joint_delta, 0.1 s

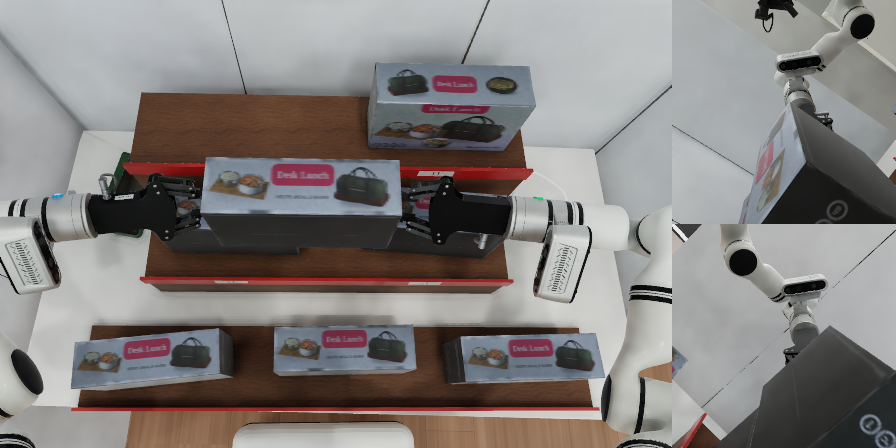R joints 36 96 -66 -55 -72 -97 49, 403 -94 376, 15 98 -13, 67 0 75, 23. L joints -40 -91 42 38 90 113 -35, 403 168 381, 19 -97 -13, -55 1 -83, 23. Camera 161 13 955, 35 -3 -94, 0 -100 3

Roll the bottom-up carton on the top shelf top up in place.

R496498506540528447467501 L499475501499485529506500
